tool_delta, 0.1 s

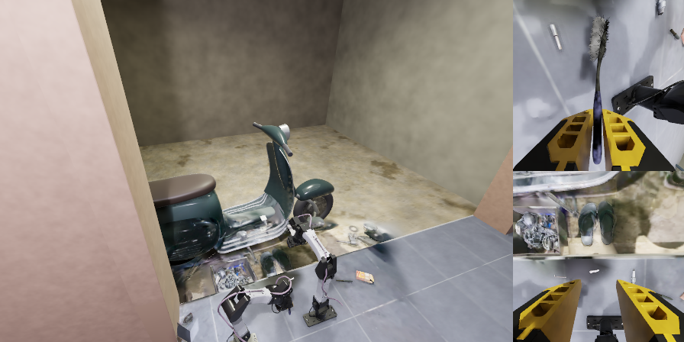R 248 1187 1128, -11 93 34, 95 0 31, 46. L 191 1380 836, 48 84 26, 86 -51 4, 10. Camera 1635, 0 49 87, 100 0 0

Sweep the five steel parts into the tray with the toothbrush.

R500500500500500500501 L488495543506504490490
